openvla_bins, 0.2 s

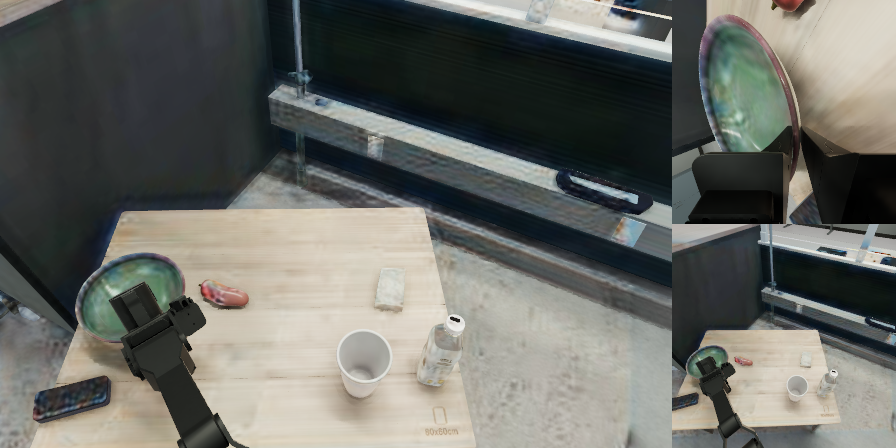R -355 206 828, -43 8 90, 44 89 14, 5. Camera 841, 3 -65 -76

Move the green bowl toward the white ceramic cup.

130 128 127 128 128 128 0
